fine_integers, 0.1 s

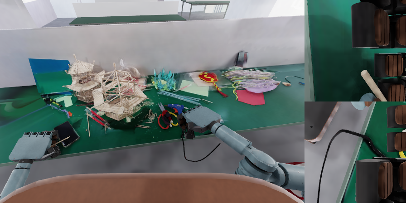R 371 -160 99, -19 2 -98, -98 -4 19, 24, tips -72 -78 104, -74 -110 111, -52 -122 109, -14 -81 62, 5 -92 53. L 357 484 9, 18 18 -97, 87 44 24, 4, tips -71 88 93, -66 100 99, -42 105 96, -12 82 61, 8 91 52. Base. Camera 57 -2 597, 72 -1 -70, -1 -100 0
37051,-16002,9944,21786,-20885,-2328,2438,-7235,-7753,10402,-7356,-11020,11056,-5152,-12214,10926,-1409,-8146,6155,542,-9192,5266,35684,48406,931,15912,26129,3885,413,-7077,8806,9315,-6626,9961,9876,-4239,10527,9559,-1211,8244,6102,837,9137,5249,0,0,0

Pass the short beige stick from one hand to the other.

37049,-15993,9945,21798,-20876,-2311,2396,-7238,-7703,10453,-7364,-11038,11066,-5157,-12225,10931,-1410,-8152,6169,543,-9195,5277,35746,48363,496,15861,26107,3865,378,-7065,8813,9301,-6618,9940,9859,-4238,10522,9555,-1211,8247,6109,837,9144,5270,-5,14,-6
